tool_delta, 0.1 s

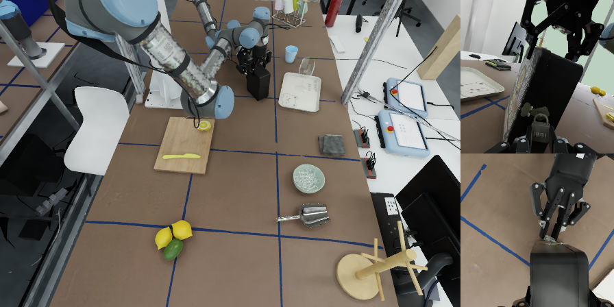R 147 860 1135, 4 100 3, 86 -5 50, 70. L 109 950 1201, 21 20 -96, -91 -31 -27, 26. Camera 1013, 0 82 57, 100 0 0

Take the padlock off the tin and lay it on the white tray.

R499498502501500500486 L500502500495497492488
